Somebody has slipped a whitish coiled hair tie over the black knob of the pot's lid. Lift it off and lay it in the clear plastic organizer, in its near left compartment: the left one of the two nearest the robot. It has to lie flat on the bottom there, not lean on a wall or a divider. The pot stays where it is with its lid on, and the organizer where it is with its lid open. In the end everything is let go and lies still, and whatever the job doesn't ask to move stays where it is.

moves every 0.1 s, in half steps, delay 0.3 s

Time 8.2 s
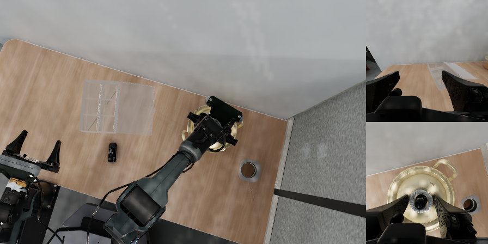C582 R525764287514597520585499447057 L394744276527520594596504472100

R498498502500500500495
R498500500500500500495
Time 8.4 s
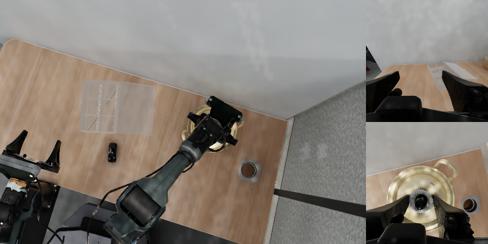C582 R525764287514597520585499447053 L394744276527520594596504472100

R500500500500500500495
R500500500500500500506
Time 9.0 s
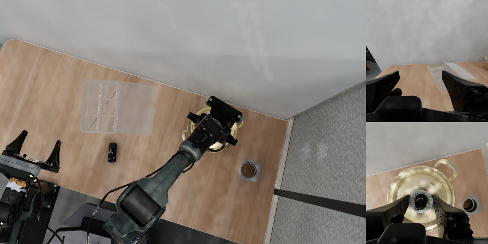C582 R525764287514597520585499447053 L394744276527520594596504472100

R500472500500502500500
R500456500
R496440499500504500500
R494430499
R470434500500506500500
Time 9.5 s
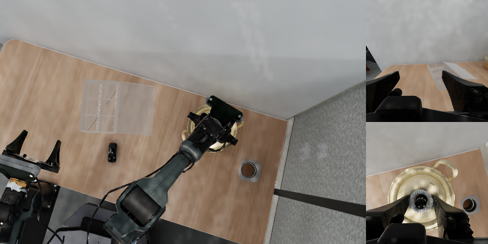C582 R525762287513597520585499447053 L394744276527520594596504472100

R449444499498506500500
R427464501496506501500
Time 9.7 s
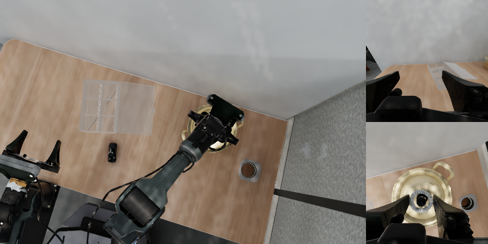C582 R525759287513597520584500446053 L394744276527520594596504472100

R417480498494506499500
R415492496492506501500
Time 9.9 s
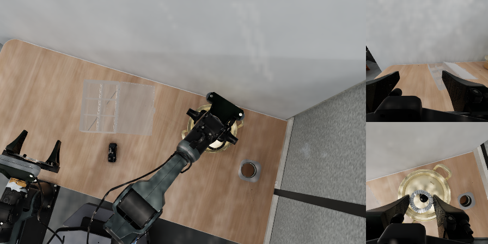C582 R523754288513597520583500444053 L394744276527520594596504472100

R414496495492508501500
R414496495494508501500
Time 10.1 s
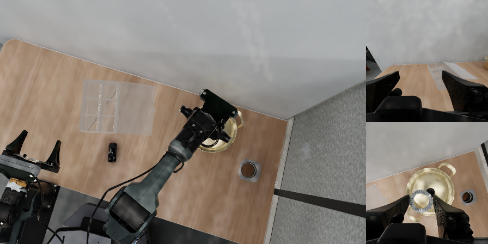C582 R517751289513597520582500443053 L394744276527520594596504472100

R412498495494508499500
R441496495496506499500
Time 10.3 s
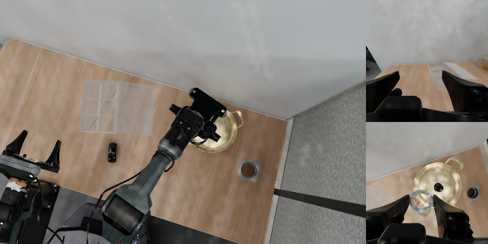C582 R510751289513598518581500442053 L394744276527520594596504472100

R443496494496506499500
R435496496496504499500
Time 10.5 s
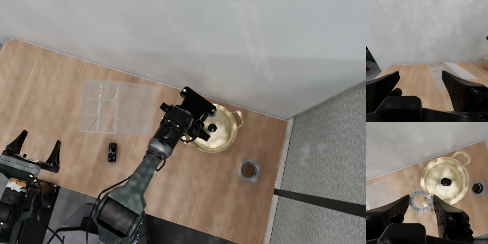C582 R502751289513598516580499440053 L394744276527520594596504472100

R420498494494506499500
R441496495494504499500
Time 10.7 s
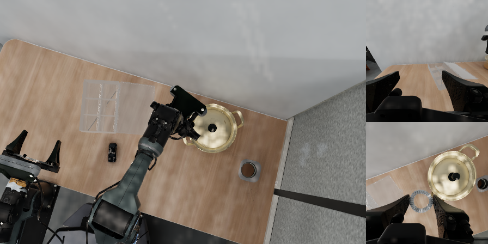C582 R496751290513598515579499439053 L394744276527520594596504472100

R442498492494506501500
R436500493496506501500
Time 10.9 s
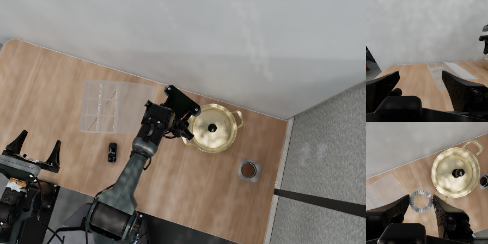C582 R491751290513598514578499438053 L394744276527520594596504472100

R422500493494508499500
R443500494496504499500
